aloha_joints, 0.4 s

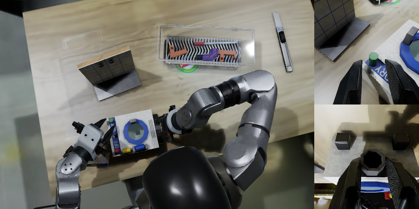R joints -61 -56 57 -43 -86 -64 23, 172 -23 48, 14 48 -86, -96 27 -1, 26. L joints -2 59 -1 -33 -38 33 -40, 241 97 81, 43 -76 -50, -87 -49 -1, 26. Camera 100 19 931, 15 -8 -99, -46 -89 0
[-0.036, 1.024, -0.013, -0.576, -0.662, 0.579, -0.693, 0.31, -1.068, -0.982, 0.990, -0.755, -1.502, -1.118, 0.406, 0.32]

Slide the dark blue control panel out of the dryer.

[-0.084, 0.991, -0.077, -0.562, -0.641, 0.596, -0.667, 0.30, -1.061, -0.984, 0.991, -0.765, -1.501, -1.116, 0.397, 0.00]
